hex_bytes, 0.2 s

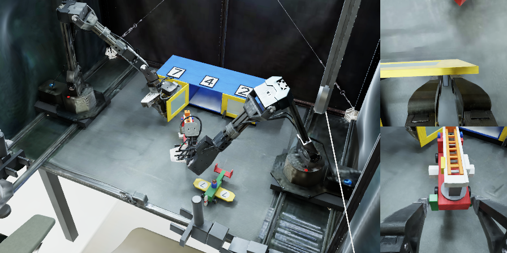R 0 1001 981, -10 45 89, 99 -1 12, 58. L -98 1035 1193, 37 90 -23, -58 3 -82, 9. Camera 1076, 0 68 73, 100 0 0

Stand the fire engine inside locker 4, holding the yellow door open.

89B7F29566727F78C5C067FA7FA7F77F680280DF46
